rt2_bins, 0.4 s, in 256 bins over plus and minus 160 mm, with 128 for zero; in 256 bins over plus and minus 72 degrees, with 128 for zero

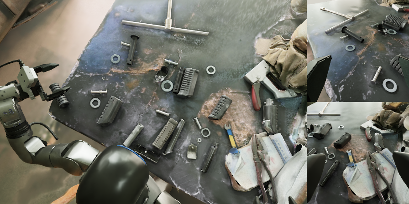R 163 -346 226, 84 47 -29, 48 -88 -4, 82. L 162 340 155, 84 -48 -26, -49 -87 1, 82. Camera 97 -35 857, 20 12 -97, 51 -86 0

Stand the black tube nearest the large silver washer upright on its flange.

0 128 128 128 128 128 128 0 151 117 117 129 137 139 136
